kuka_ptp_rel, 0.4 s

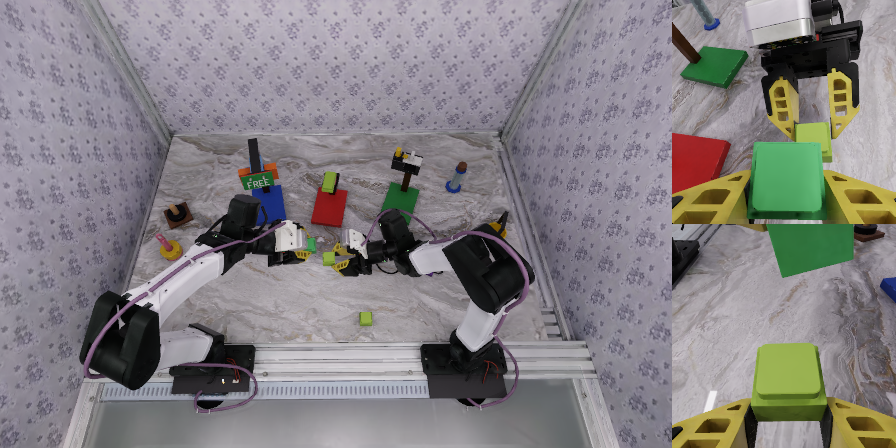R joints 32 100 35 29 -53 -31, 237 6 75, -1 93 -37, 100 2 1, 30. L joints -25 71 40 -14 45 53, 240 73 151, 18 -84 -52, -97 -6 -25, 31. Camera -169 -1 957, 50 0 -86, 0 -100 -1

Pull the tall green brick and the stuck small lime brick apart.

R: PTP_REL {A1 -0.01, A2 0.09, A3 0.18, A4 0.43, A5 -0.17, A6 -0.12}
R: GRIP(19.9)
L: PTP_REL {A1 0.73, A2 0.60, A3 0.30, A4 -1.72, A5 0.72, A6 1.04}
L: GRIP(19.6)
